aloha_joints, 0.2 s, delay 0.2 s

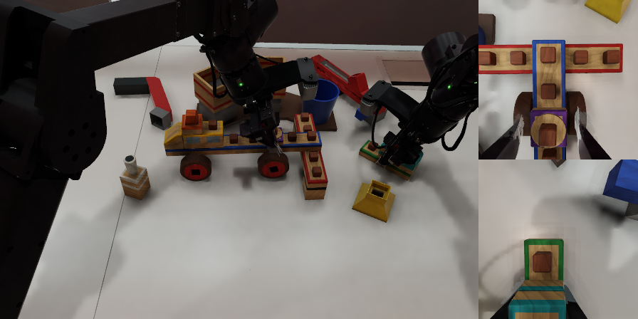R joints 4 112 77 -40 -13 -44, 411 -234 21, 20 26 -95, 76 -65 -1, 31. L joints -32 133 122 -63 19 54, 404 -20 81, 0 -42 -91, -100 -2 2, 50. Camera -74 40 533, 68 -2 -74, 0 -100 2
[-0.556, 2.329, 2.137, -1.105, 0.336, 0.944, 0.56, 0.071, 1.954, 1.352, -0.693, -0.233, -0.764, 0.36]

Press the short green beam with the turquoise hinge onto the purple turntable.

[-0.526, 2.255, 2.245, -1.247, 0.320, 0.892, 0.57, 0.071, 1.954, 1.352, -0.693, -0.233, -0.764, 0.00]
